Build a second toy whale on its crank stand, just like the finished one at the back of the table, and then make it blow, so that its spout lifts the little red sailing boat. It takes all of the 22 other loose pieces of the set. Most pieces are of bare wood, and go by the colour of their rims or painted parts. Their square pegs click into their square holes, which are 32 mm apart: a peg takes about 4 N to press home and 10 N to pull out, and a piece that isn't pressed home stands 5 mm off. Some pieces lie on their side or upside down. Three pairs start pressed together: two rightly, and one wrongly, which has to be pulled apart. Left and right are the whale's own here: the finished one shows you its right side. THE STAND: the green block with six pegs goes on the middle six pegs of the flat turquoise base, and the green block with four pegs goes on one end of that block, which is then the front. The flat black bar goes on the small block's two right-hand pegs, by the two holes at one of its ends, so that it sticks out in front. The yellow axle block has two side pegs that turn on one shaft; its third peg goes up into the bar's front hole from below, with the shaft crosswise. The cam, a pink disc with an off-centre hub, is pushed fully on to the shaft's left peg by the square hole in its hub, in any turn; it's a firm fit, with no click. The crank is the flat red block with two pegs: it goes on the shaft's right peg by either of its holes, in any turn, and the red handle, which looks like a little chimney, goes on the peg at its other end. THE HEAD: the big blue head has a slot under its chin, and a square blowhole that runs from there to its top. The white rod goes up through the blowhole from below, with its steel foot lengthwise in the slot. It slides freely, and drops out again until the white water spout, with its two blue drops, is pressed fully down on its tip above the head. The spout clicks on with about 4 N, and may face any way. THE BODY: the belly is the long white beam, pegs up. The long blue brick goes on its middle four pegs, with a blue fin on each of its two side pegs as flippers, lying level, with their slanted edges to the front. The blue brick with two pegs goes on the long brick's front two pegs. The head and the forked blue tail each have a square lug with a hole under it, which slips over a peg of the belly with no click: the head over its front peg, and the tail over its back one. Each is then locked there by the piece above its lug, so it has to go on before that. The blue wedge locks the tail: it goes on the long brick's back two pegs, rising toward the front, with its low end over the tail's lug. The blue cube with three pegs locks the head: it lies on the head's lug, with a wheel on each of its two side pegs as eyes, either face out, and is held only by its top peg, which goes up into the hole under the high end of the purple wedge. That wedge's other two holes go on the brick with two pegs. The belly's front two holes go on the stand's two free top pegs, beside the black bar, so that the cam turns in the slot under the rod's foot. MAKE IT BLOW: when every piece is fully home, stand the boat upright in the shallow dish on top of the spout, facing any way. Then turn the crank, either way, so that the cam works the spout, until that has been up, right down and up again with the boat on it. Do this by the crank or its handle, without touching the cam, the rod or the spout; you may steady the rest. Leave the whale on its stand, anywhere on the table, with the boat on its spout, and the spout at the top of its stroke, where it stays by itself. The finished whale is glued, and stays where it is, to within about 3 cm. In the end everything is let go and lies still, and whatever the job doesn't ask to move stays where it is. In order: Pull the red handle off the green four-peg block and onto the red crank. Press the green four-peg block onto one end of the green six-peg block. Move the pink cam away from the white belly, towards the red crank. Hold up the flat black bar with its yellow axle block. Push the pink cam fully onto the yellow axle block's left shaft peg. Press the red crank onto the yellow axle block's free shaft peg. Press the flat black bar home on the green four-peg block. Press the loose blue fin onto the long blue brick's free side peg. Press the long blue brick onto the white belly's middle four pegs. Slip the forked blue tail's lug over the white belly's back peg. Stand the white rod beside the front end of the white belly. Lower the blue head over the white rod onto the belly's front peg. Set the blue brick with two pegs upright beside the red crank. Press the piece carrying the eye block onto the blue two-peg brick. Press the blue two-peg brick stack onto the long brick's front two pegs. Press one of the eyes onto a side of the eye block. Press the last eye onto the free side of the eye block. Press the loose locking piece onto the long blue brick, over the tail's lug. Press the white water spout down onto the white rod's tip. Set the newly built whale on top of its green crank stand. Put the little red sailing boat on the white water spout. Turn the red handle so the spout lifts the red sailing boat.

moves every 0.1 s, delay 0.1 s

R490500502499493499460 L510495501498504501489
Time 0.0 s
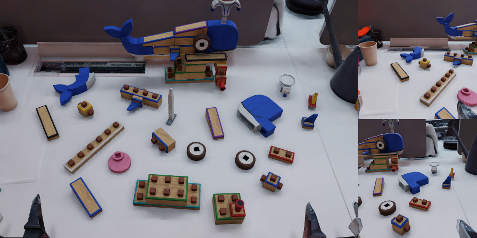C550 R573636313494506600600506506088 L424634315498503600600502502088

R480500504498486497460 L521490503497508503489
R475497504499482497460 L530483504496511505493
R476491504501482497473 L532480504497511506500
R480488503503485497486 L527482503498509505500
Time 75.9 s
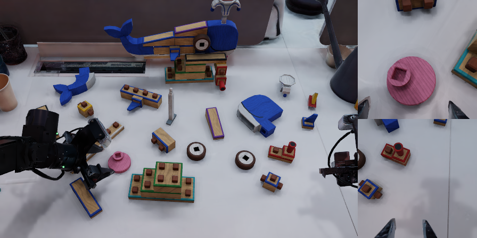C550 R585638335494582557600500509024 L456668356560571537552500415072

hold
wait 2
L505506503
L510510506
L511511508
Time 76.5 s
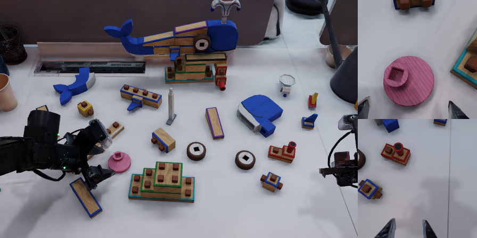C550 R585638335494582557600500509024 L458671356561571535551498414072

L508507509
L505505509
L504504508
L503504508
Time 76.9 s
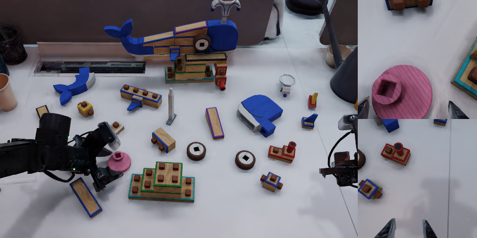C550 R585638335494582557600500509024 L462673357562571535551498414072

L502504508
L503504508
L503503507
L501501506502499501475
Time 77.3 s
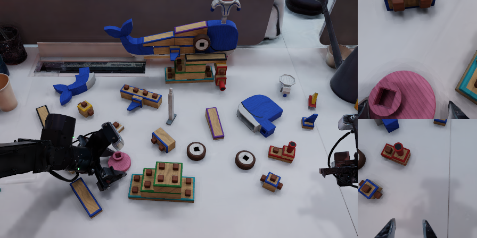C550 R585638335494582557600500509024 L463675358562571535551498414072

L499500505502499501475
L499499504502499501485
L499499504502499501489
L498500504501499502489
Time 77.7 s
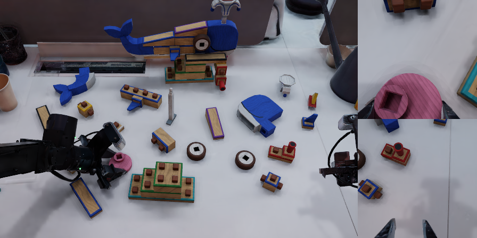C550 R585638335494582557600500509024 L463675359562570536551498414059

L498500503501499502489
L499500502
hold
hold
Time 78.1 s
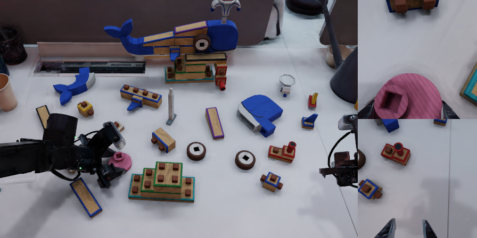C550 R585638335494582557600500509024 L463675359561571536552499414059

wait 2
L500489500
L501478499499500500490
L505460497499497498490
L509450496500494497490
L514444493499491498490
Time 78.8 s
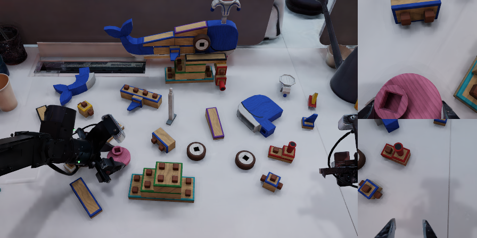C550 R585638335494582557600500509024 L464664359558571539555500417059

L516444492499489498490
L526450488498489498490
L533457485498488498490
L537473483498489498490
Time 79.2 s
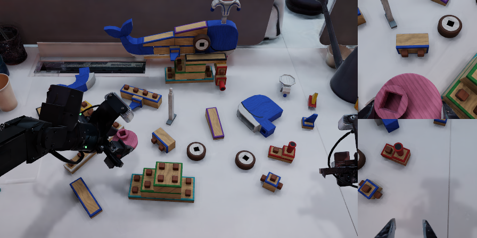C550 R585638335494582557600500509024 L474645356553571547566501425059

L535485485498490498490
L533492487498491498490
L533493488500491498490
L535493489501491498490
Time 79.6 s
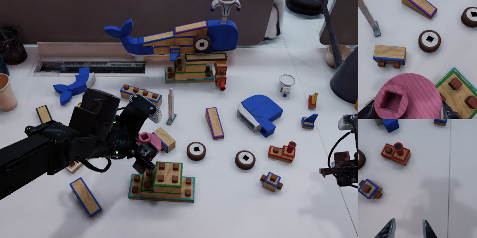C550 R585638335494582557600500509024 L487642350547573550573500432059

L536493489501491497490
L536495489500491497490
L535497489500491498490
L535497489500491498490
